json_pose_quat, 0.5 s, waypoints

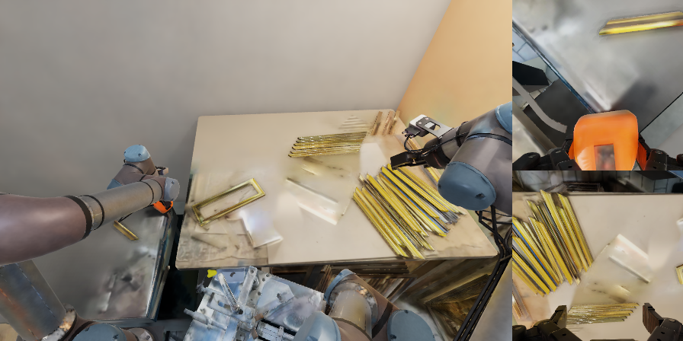R 379 -453 432, 49 0 -87, 0 100 0, 88. L 542 394 54, -1 0 -100, 69 73 -1, 69. Camera -64 -16 940, 66 -1 -75, -3 -100 -2
{"right": {"position": [0.379, -0.453, 0.432], "rotation": [0.252, 0.000, 0.968, 0.000], "gripper": 0.088}, "left": {"position": [0.542, 0.394, 0.054], "rotation": [0.002, -0.369, -0.929, 0.003], "gripper": 0.069}}

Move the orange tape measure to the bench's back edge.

{"left": {"position": [0.523, 0.466, 0.052], "rotation": [0.002, -0.397, -0.918, 0.002], "gripper": 0.029}}
